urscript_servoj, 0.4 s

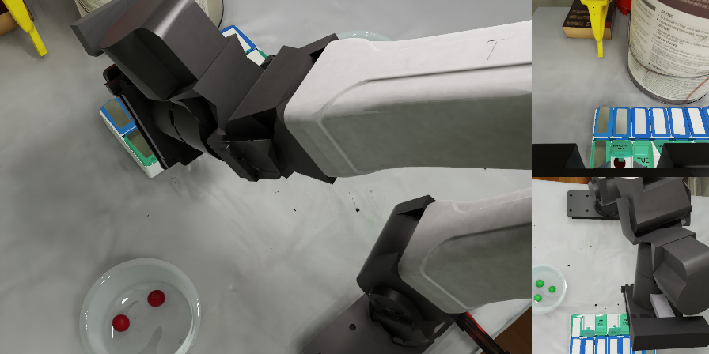R joints 20 65 23 -1 15 13, 275 61 54, 76 -1 -65, 0 -100 1, 25. Camera -21 186 558, 34 -29 -89, -64 -76 0
servoj([0.3411, 1.1315, 0.4070, -0.0150, 0.2625, 0.2234])
rq_move(171)

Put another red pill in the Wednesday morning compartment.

servoj([0.4219, 0.9269, 0.4459, -0.2738, 0.2538, 0.2194])
